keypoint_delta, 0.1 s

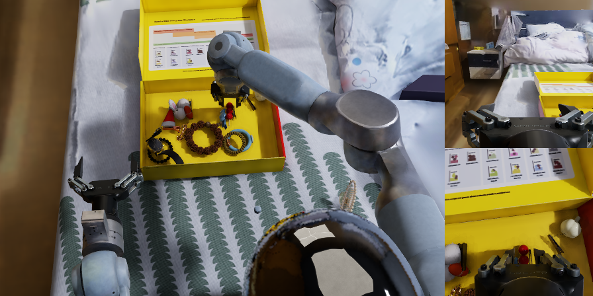R 19 1202 768, 1 98 21, 100 0 -4, 32. L -245 1044 542, -10 24 97, 99 1 10, 103. Camera 1223, 0 88 47, 100 0 0

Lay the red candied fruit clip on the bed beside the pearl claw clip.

R500503501505500500496500500
